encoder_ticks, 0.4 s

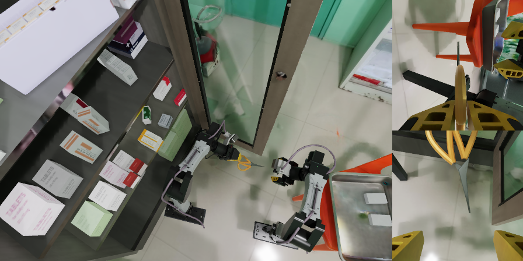R joints -13 87 67 -73 -47 -100, 271 -167 161, 13 72 -68, 99 -11 7, 61. L joints -14 101 73 -53 61 -12, 298 7 158, -12 -86 -49, -6 -49 87, 8. Camera -14 -2 1273, 34 20 -92, 23 -97 -13
1901,3043,2814,1217,1518,911,61,1890,3195,2883,1449,2740,1911,8

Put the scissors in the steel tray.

1946,3047,2778,1261,1483,909,61,1872,3244,2871,1447,2830,1991,0
